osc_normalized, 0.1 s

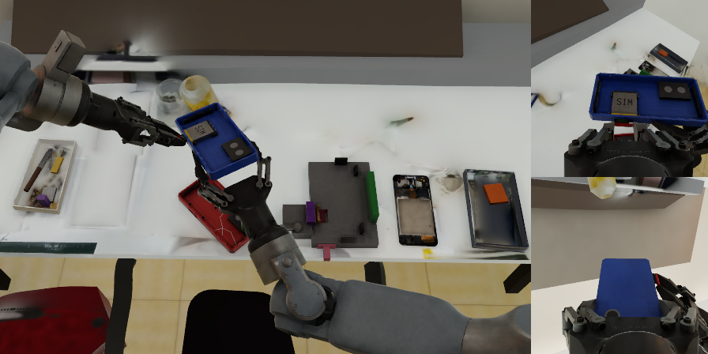R 649 98 240, 84 46 27, -48 88 -3, 84. L 663 168 233, 17 -71 -69, -83 -48 28, 27. Camera 113 15 965, 54 0 -84, 1 -100 0

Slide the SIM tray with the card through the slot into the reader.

[0.000, 0.000, 0.000, 0.000, 0.000, 0.000, 0.18, 0.003, 0.002, 0.002, 0.004, -0.001, 0.001, 0.24]
